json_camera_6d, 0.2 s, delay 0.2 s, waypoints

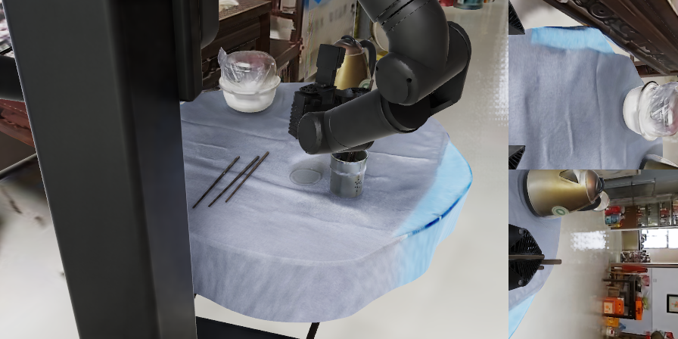R 249 -167 1252, 58 -26 77, 81 31 -51, 5. L -284 -117 1353, 34 13 93, 90 25 -37, 108. Camera 729, 0 -85 -52
{"right": {"position": [0.249, -0.167, 1.252], "rotation": [0.106, -0.917, -0.385, 0.805, 0.306, -0.507], "gripper": 0.005}, "left": {"position": [-0.284, -0.117, 1.353], "rotation": [0.284, -0.958, 0.032, 0.896, 0.253, -0.366], "gripper": 0.108}}

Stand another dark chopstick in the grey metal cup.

{"right": {"position": [0.248, -0.163, 1.254], "rotation": [0.107, -0.916, -0.385, 0.808, 0.306, -0.503], "gripper": 0.000}, "left": {"position": [-0.284, -0.117, 1.353], "rotation": [0.284, -0.958, 0.032, 0.896, 0.253, -0.366], "gripper": 0.108}}
